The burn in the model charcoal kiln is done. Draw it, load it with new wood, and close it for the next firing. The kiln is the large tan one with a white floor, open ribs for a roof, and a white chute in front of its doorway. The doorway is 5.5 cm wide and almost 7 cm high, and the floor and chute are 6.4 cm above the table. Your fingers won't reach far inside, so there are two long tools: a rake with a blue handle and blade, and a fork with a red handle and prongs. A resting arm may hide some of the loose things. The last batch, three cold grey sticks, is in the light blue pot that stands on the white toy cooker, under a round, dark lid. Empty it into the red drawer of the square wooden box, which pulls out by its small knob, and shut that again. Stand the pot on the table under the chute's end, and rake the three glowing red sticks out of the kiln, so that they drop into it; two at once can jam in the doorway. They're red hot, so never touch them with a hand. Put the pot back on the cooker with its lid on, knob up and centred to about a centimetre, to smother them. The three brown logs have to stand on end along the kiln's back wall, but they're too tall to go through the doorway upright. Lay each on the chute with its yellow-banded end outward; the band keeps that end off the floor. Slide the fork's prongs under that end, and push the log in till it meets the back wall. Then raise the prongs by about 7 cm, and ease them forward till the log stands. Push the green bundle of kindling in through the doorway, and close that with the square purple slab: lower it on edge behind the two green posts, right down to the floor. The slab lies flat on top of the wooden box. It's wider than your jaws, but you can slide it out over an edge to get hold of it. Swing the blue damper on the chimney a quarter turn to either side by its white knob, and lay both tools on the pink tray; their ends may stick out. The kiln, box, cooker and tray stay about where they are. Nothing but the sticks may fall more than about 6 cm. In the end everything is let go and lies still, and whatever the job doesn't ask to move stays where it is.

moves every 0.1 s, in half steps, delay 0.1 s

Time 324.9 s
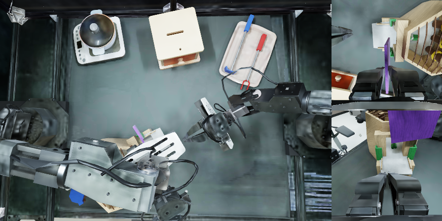C585 R510644240422543455550499413000 L486621240488599512585504553005

R500492500 L517492467
R500492500 L511492479
R500494500 L502494483
L496496484
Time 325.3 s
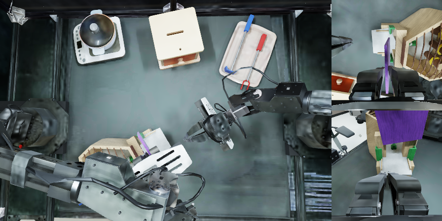C585 R510643240421542455550500413000 L489622235487598513585504553005

L494500483502502500496
L491502482
L490506484
L491504488
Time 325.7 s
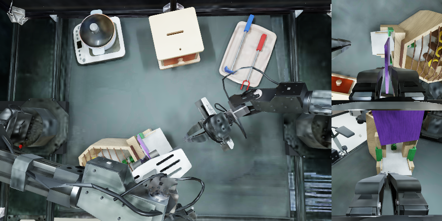C585 R510643240421542455550500413000 L488622233487598513585504553005

R500502500501500498500 L494500493
L495496495
L495494497
L495494497
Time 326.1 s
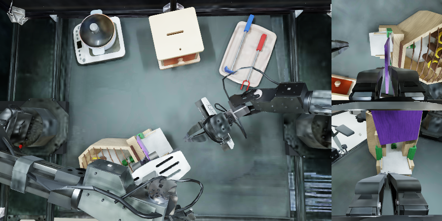C585 R511643241422543455550500413000 L488623232487598514585504552005

L495494497
L495492497
R498498500 L495492497
L495492497
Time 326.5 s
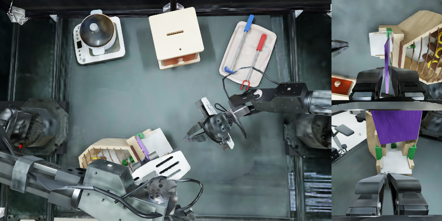C585 R511643241422543455550500413000 L488623232487598514585504552005

R496496501 L495492497
L495492497
R498496499 L495494495
R496498501 L497494497
L498492499
L498492500
R496496501 L498490500
L498490500
L491490496501500496496
L483490490503500495496
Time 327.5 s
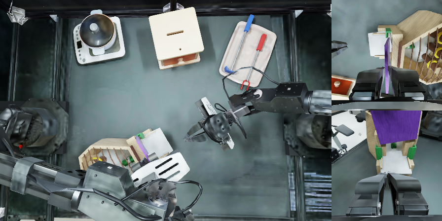C585 R511643241422544455550500413000 L487624232486598514585504552005

L487500491
L494508493
L499520496502500500496
L501524498
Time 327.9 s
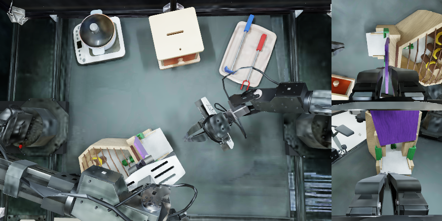C585 R510643241422543455550500413000 L486625231487598516585503552005

L506516490
L513508485
L508506492493500498497
L504502499487500491497
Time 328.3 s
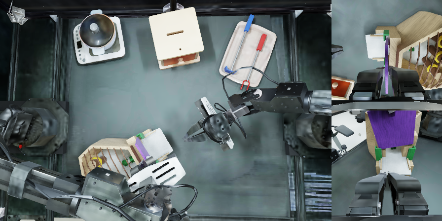C585 R510643241422543455550500413000 L486628229488598516585503552004

L499508511483500488497
L496510516480500486497
L495514514480500484497
L495514514480500484497
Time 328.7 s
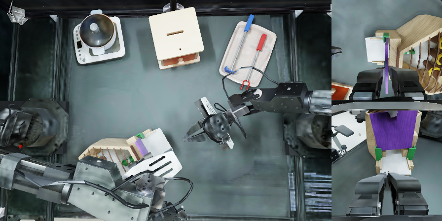C585 R510643241422543455550500413000 L485630231494600506585502552004

L497520511486500487497
L500526510491498490497
L502520508497498495497
L504516507
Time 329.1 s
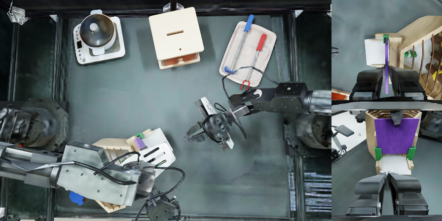C585 R510643241422543455550500413000 L484634232498600501585501552004

L504516507
L504516509501498496497
L504516507
L503514505
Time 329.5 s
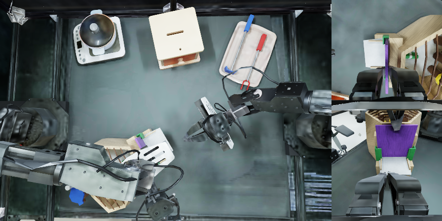C585 R510643241422543455550500413000 L484637232499600501585500552004

L505512505
L503510505
L503508505502500500497
L505506505500502500497
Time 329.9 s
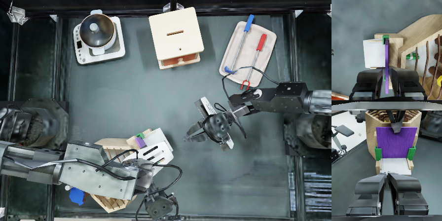C585 R510643241422543455550500413000 L484638232500600501585500552004

L503506505
L503506505
L503506505
L503506505
L503506505
L503506505
L503506505
L503506505
L503506505
L503506505
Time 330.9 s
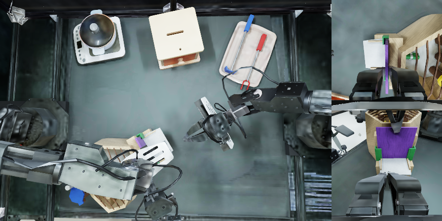C585 R510643241422543455550500413000 L484638232500600501586499551004

L503506503
L503506503
L503506503
L503506503500500502514
L503506503500500502511
L503504503500498500507
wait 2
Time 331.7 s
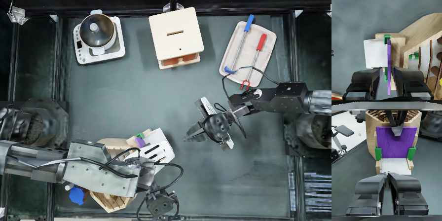C585 R510643241422543455550500413000 L484639233500600501586499551014

hold
L500488498502500501500
L500478498
L492450492500498500500
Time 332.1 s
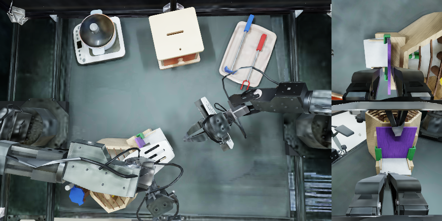C585 R510643241422543455550500413000 L484639233499600502586500551014

L485426487500494498500
L456408474497490497520
L433402463497490495520
L425416457497492495512
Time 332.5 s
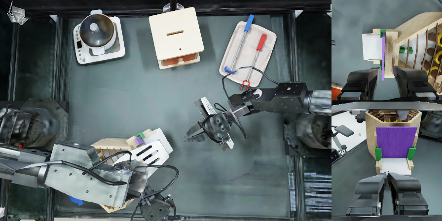C585 R510643241422543455550500413000 L479629232498600502583501556027

L424434459497492497500
L429450464498492499500
L428460466498492499500
L423466465498492499500
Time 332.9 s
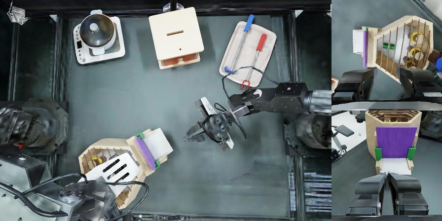C585 R510643241422543455550500413000 L467618226500600501579500561034

L427470464498494499500
L425478465500494500500
L423486465500492500500
L426490467500492500500
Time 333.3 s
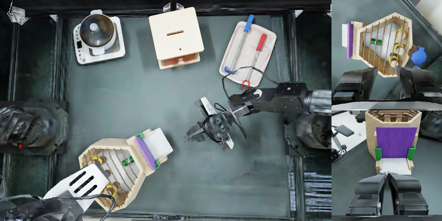C585 R510643241422543455550500413000 L453613220500600500574500567034

L451494477
L458500481
L463506482500498500500
L460508481498498500500
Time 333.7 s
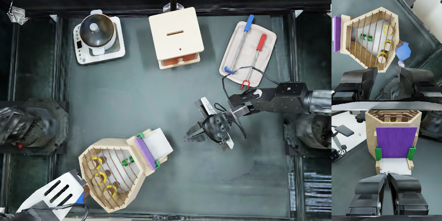C585 R510643241422543455550500413000 L445613217501600500572500569034

L467508483498498500500
L474506486
L481504488500498500500
L485508489
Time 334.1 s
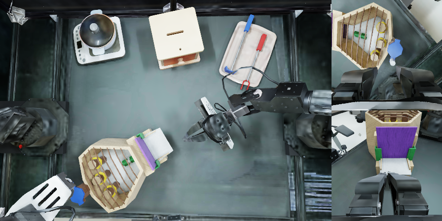C585 R510643241422543455550500413000 L441614216501600499571500570034

L487512491
L490514492
L490516492
L492512494
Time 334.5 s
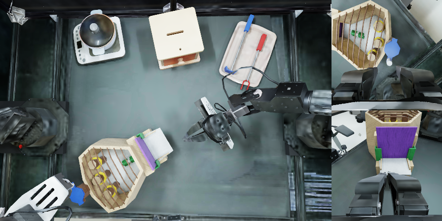C585 R510643241422543455550500413000 L439616215501600499570500571034

L494508493
L495504495
L497502495
L497502495
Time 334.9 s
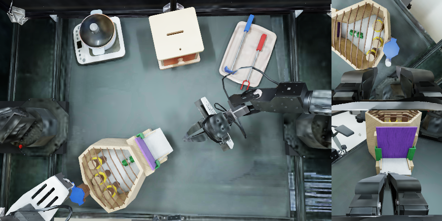C585 R510643241422543455550500413000 L439617214501600499571500571034

L497502495
L497502495
L499500496
L497502497
L497502497
L499500496
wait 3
R512502489500500500540 L499512494
R522500480500500500540 L496526493502500501500
R539502459498500500540 L497534495
R551498446500498500525 L497536497
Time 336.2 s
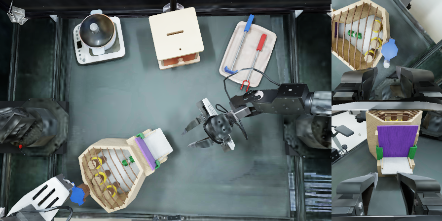C585 R512643239422543455549500413037 L438619214501600499571500571034

R551498446500498500511 L500534498
R543498456 L500532500
R529502476 L500522500500500502484
R518502487 L500512500500500502484
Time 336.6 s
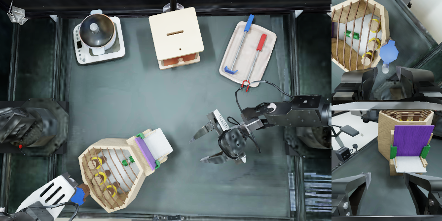C585 R519643232422543455550500413055 L438624213501600499571500571031

R509502496 L500508500500500502490
R507502496 L502506500
R507502496 L502504500
R507502496 L500504502
